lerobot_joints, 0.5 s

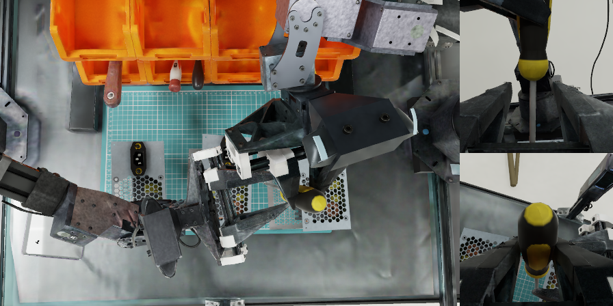R joints -3 8 -15 48 103 -104, -134 -90 344, -72 -12 -68, -28 95 13, 25. L joints -26 18 22 139 63 -137, -127 -71 281, 19 -96 22, -95 -24 -21, 33. Camera -161 1 806, 16 -2 -99, -2 -100 2
{"right_j1.pos": -2.9, "right_j2.pos": 8.1, "right_j3.pos": -15.3, "right_j4.pos": 47.7, "right_j5.pos": 102.9, "right_j6.pos": -103.6, "right_grip.pos": 44, "left_j1.pos": -26.4, "left_j2.pos": 17.8, "left_j3.pos": 22.0, "left_j4.pos": 139.2, "left_j5.pos": 63.3, "left_j6.pos": -137.0, "left_grip.pos": 59}

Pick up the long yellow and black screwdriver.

{"right_j1.pos": -2.9, "right_j2.pos": 8.1, "right_j3.pos": -15.3, "right_j4.pos": 47.7, "right_j5.pos": 102.9, "right_j6.pos": -103.6, "right_grip.pos": 0, "left_j1.pos": -26.0, "left_j2.pos": 18.7, "left_j3.pos": 21.9, "left_j4.pos": 139.4, "left_j5.pos": 63.0, "left_j6.pos": -136.6, "left_grip.pos": 60}
